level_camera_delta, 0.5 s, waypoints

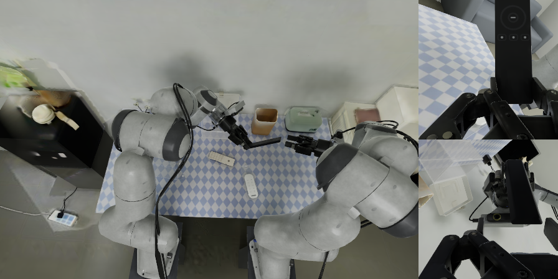R 341 867 471, -91 20 37, -42 -56 -71, 75. L 183 930 481, 68 33 -65, -42 -55 -72, 46. Camera 1136, 1 88 48, 100 -1 0

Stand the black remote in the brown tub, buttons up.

R500497496500498501501 L507505512497496500460
